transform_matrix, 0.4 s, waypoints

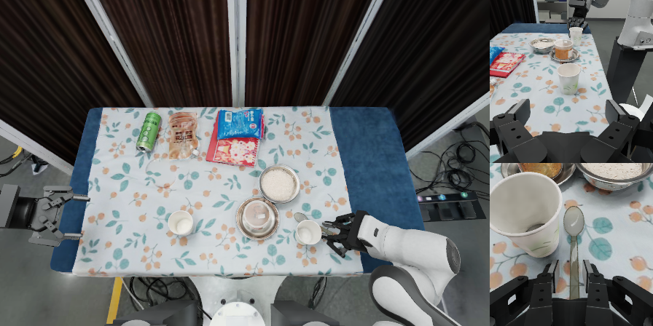R 320 -301 27, 28 57 -77, 90 -44 0, 28. L 322 368 180, 2 -91 -42, -100 -2 0, 85. Camera 185 -35 882, 39 -1 -92, 1 -100 2
right matrix: 0.345 0.896 0.279 0.320 0.694 -0.444 0.567 -0.301 0.632 -0.002 -0.775 0.027; gripper: 0.028
left matrix: 0.011 -1.000 0.020 0.322 -0.425 -0.022 -0.905 0.368 0.905 0.001 -0.425 0.180; gripper: 0.085

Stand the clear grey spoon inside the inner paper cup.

right matrix: 0.342 0.898 0.278 0.325 0.685 -0.441 0.580 -0.300 0.643 -0.008 -0.766 0.024
